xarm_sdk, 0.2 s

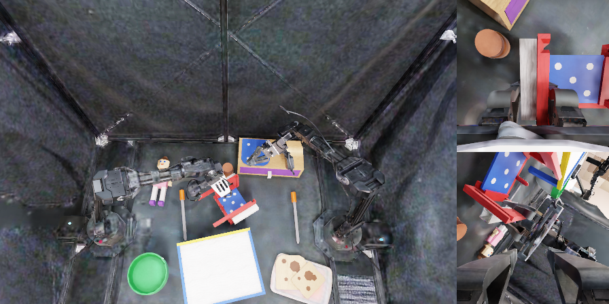R 229 -94 220, -52 78 -34, -56 -1 83, 33. L 172 9 104, 4 -17 -98, -84 -54 6, 29. Camera -231 -23 1260, 43 1 -90, 2 -100 0
right.set_servo_cartesian([228.6, -94.3, 220.1, 112.5, 26.2, -135.9])
right.set_gripper_position(435)
left.set_servo_cartesian([171.7, 8.8, 103.8, 176.4, -9.4, -56.6])
left.set_gripper_position(371)

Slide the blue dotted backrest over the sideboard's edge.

right.set_servo_cartesian([286.4, -108.4, 208.8, 132.8, 31.2, -120.0])
right.set_gripper_position(449)
left.set_servo_cartesian([166.2, -0.3, 74.7, 180.8, -9.0, -59.9])
left.set_gripper_position(0)
